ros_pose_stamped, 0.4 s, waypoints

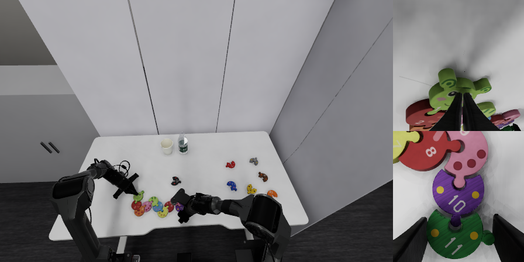R 209 10 27, 23 29 -93, 77 -64 -1, 60. L 303 268 27, -19 -51 -84, 67 -69 27, 0. Camera -81 -15 880, 69 -4 -72, -5 -100 1
right_pose: {position: {x: 0.2090, y: 0.0104, z: 0.0265}, orientation: {x: -0.890, y: -0.417, z: -0.167, w: 0.083}}
right_gripper: {position: 0.0598}
left_pose: {position: {x: 0.3031, y: 0.2681, z: 0.0265}, orientation: {x: 0.900, y: 0.330, z: -0.184, w: 0.216}}
left_gripper: {position: 0.0000}

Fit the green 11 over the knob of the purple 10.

right_pose: {position: {x: 0.2091, y: 0.0106, z: 0.0219}, orientation: {x: -0.891, y: -0.415, z: -0.168, w: 0.081}}
right_gripper: {position: 0.0492}
left_pose: {position: {x: 0.3013, y: 0.2693, z: 0.0228}, orientation: {x: 0.902, y: 0.329, z: -0.183, w: 0.210}}
